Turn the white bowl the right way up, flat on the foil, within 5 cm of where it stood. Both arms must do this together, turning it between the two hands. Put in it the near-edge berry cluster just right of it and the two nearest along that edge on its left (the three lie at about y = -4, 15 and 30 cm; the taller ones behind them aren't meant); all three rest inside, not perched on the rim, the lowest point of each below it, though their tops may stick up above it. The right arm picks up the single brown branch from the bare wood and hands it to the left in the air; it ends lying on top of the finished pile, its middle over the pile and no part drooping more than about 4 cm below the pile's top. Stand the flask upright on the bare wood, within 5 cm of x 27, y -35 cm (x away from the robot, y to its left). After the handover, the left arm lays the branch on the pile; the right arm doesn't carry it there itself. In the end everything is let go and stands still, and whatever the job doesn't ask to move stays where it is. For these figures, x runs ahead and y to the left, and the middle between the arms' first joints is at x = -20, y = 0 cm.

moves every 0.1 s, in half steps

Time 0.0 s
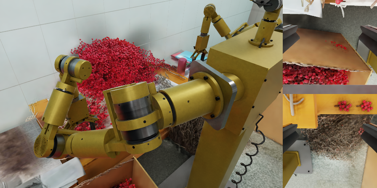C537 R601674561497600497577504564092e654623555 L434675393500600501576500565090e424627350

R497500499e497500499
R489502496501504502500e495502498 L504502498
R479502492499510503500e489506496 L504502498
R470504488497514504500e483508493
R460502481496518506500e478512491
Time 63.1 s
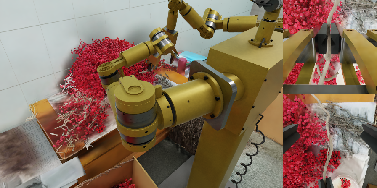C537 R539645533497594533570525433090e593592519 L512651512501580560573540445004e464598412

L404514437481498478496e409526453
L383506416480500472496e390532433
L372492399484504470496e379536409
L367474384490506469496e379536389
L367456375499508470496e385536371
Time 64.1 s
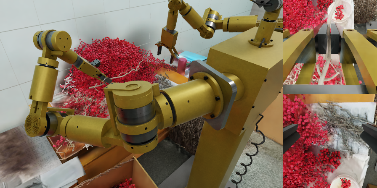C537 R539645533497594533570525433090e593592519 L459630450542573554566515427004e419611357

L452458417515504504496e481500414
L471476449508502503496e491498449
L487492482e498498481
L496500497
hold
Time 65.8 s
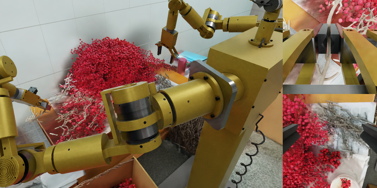C537 R539645533497594533570525433090e593592519 L392647420506580560598508480004e419611319

hold
L501518497e503500488
L501552493e510500460
L502562486e512496455
L501538484e505496478
L500512491
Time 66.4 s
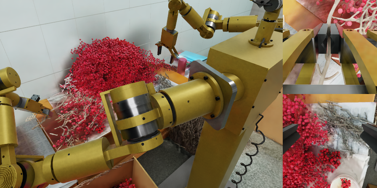C537 R539645533497594533570525433090e593592519 L392656419506580560598508480004e420611312

hold
hold
hold
L500500500500500500526
L500500500500500500526
L500488496500502500520
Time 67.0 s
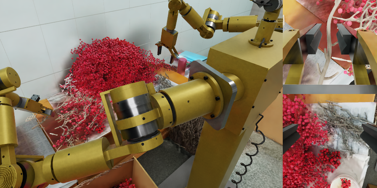C537 R539645533497594533570525433090e593592519 L392656418506580560598508480026e420611313

L498478492500500500505
L497470495
L499470494
L497470495
L497470493
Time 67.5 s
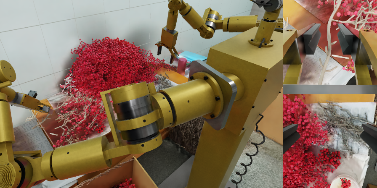C537 R539645533497594533570525433090e593592519 L392649416506580560598508480028e419609313

L497470495
L497472495
L499482498
L498492501
hold
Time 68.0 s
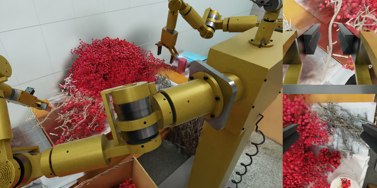C537 R539645533497594533570525433090e593592519 L392644415506580560598508480028e419608315

hold
hold
R501502511502496499500e503498507
R505504542504488498500e516500530
R515510582506478495500e536502558
R528516615509470491500e557502583
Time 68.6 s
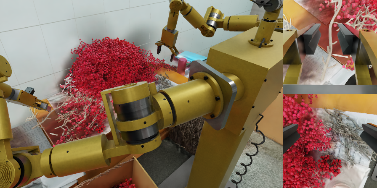C537 R540647544495593536580525445090e599593527 L392644415506580560598508480028e419608315

R547522637510466489500e580502599
R570528646509462487500e602500607
R593536644507460481500e618498603
R613542630505462478500e628494592
R624546607500464478500e632492577
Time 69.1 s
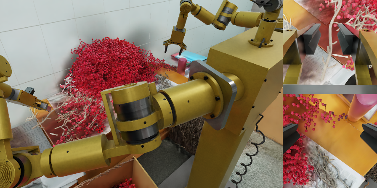C537 R560656577495592538598512484090e625592551 L392644415506580560598508480028e419608315

R626546584497468479500e627492561
R617542560494476483500e614492543
R594534539494482487500e588494527
R558518523497490493500e553496514
R525506510e520498506
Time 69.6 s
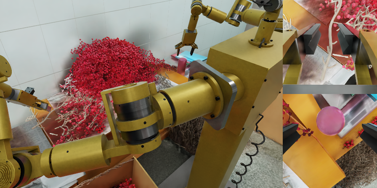C537 R582665588499594533600500503090e648591561 L392644415506580560598508480028e419608315

R505502502
hold
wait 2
R496538511e504520498
R498610532e510556498
R508628531e515564495
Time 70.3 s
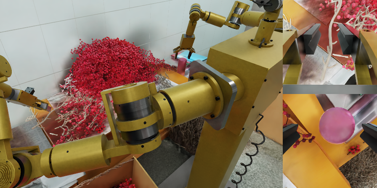C537 R580677592497594534600502504090e649596561 L392644415506580560598508480028e419608315

R516572510e510534498
R508520498
hold
hold
hold
R501500502500500500460
